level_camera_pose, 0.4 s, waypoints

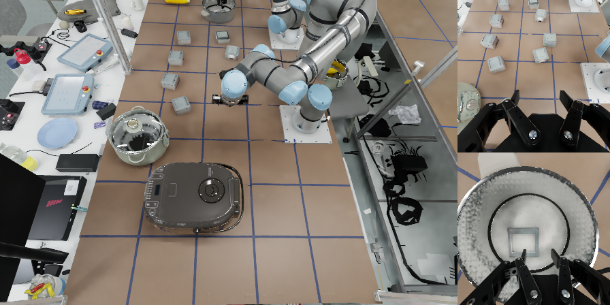R -10 983 1780, 1 100 0, -49 0 87, 60. L 40 777 672, 0 87 50, 100 0 1, 88. Camera 1033, 4 87 48, 100 -5 0
R498746695501600500451500587060 L510694418500587550600500501088

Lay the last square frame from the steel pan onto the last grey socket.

R497747695501600500451500587061
